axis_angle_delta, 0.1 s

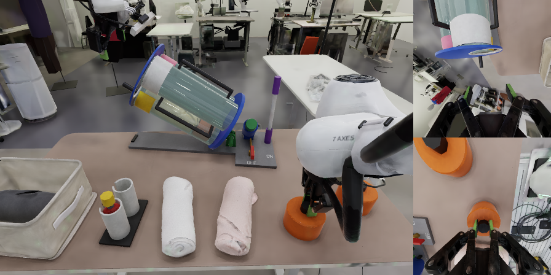R 297 -298 77, -1 -1 -100, -100 2 1, 32. L 610 236 404, 44 19 -88, -87 34 -36, 86. Camera -94 -39 568, 82 1 -57, 0 -100 -2

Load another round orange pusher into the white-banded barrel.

right position: 0.0 0.0 0.9; gripper: 0.0
left position: -0.4 -0.3 -0.1; rotation: -0.69 0.64 0.35 2.9; gripper: 4.7
